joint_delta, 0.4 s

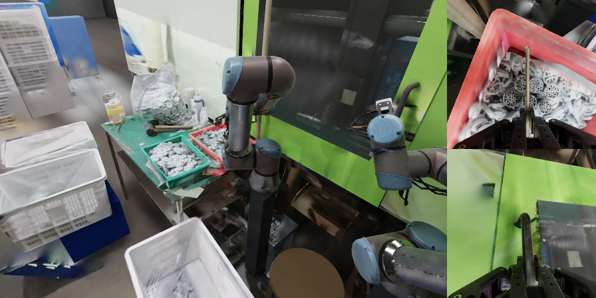R joints 152 -133 142 -152 -136 29, 193 -66 399, 90 15 -41, -17 99 0, 19. L joints 144 -107 146 -132 -85 -58, 49 632 72, -4 9 -100, -93 -38 0, 9. Camera -730 -274 823, 52 65 -56, 78 -63 0

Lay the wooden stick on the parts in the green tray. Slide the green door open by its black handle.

R500500500500500500481 L499470479550501500491
